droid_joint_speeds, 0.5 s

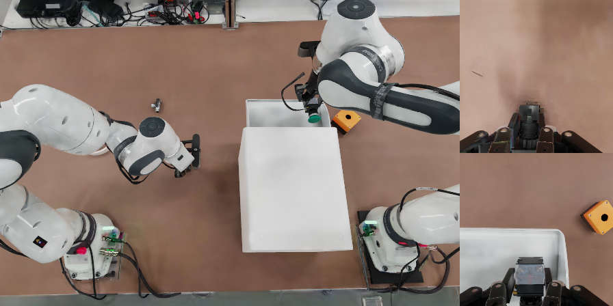R joints 17 -19 21 -134 6 117 32, 350 -241 295, 0 -2 -100, 3 -100 2, 36. L joints -35 11 -16 -157 -2 172 40, 241 202 21, 0 -11 -99, -100 -1 0, 23. Camera -95 12 1038, 36 1 -93, -2 -100 -2

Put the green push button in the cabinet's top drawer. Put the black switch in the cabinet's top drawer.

[0.00, 0.06, 0.02, -0.07, -0.02, 0.12, 0.02, 1.00, 0.00, 0.00, 0.00, 0.00, 0.00, 0.00, 0.00, 1.00]
